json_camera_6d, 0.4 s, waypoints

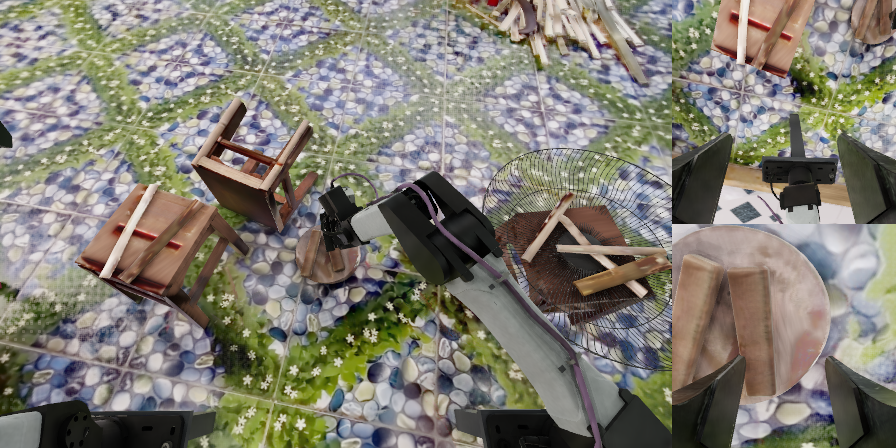R 23 48 866, -10 1 99, 98 -18 10, 65. L -360 -84 282, -2 2 100, 100 -3 2, 87. Camera 875, 0 -47 -88
{"right": {"position": [0.023, 0.048, 0.866], "rotation": [-0.182, -0.983, -0.011, 0.978, -0.183, 0.099], "gripper": 0.065}, "left": {"position": [-0.360, -0.084, 0.282], "rotation": [-0.033, -0.999, 0.019, 0.999, -0.033, 0.019], "gripper": 0.087}}

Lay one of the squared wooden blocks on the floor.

{"right": {"position": [0.001, 0.062, 0.865], "rotation": [-0.221, -0.975, -0.012, 0.968, -0.221, 0.120], "gripper": 0.064}, "left": {"position": [-0.360, -0.084, 0.282], "rotation": [-0.033, -0.999, 0.019, 0.999, -0.033, 0.019], "gripper": 0.087}}
